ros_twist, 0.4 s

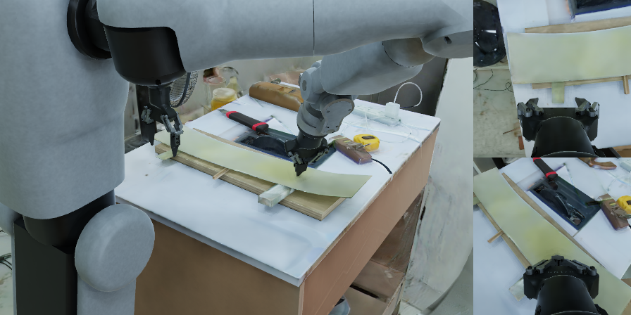R 461 -190 45, 34 33 -88, 71 -71 1, 0. L 378 146 39, 1 0 -100, -15 -99 0, 88. Camera -416 -642 597, 72 51 -47, 58 -81 1

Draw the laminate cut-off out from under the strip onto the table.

right_twist: {linear: {x: -0.001, y: -0.001, z: 0.000}, angular: {x: 0.01, y: 0.00, z: 0.00}}
right_gripper: {position: 0.000}
left_twist: {linear: {x: 0.003, y: -0.001, z: -0.013}, angular: {x: 0.00, y: 0.00, z: 0.00}}
left_gripper: {position: 0.087}
